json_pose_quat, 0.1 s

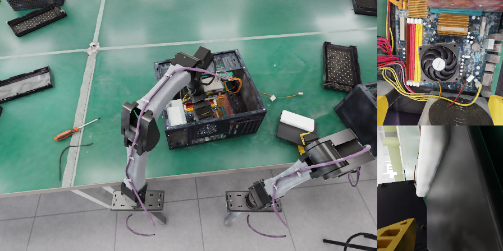R 246 -467 43, 89 25 -38, -35 -15 -92, 48. L 363 -26 186, 17 -22 -96, -95 -29 -10, 93. Camera -164 1 876, 50 3 -86, 1 -100 -3
{"right": {"position": [0.246, -0.467, 0.043], "rotation": [0.435, -0.674, 0.486, -0.347], "gripper": 0.048}, "left": {"position": [0.363, -0.026, 0.186], "rotation": [0.036, 0.793, -0.593, 0.134], "gripper": 0.093}}

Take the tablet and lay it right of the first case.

{"right": {"position": [0.234, -0.467, 0.033], "rotation": [0.371, -0.705, 0.539, -0.276]}, "left": {"position": [0.381, -0.037, 0.170], "rotation": [0.040, 0.814, -0.568, 0.113]}}
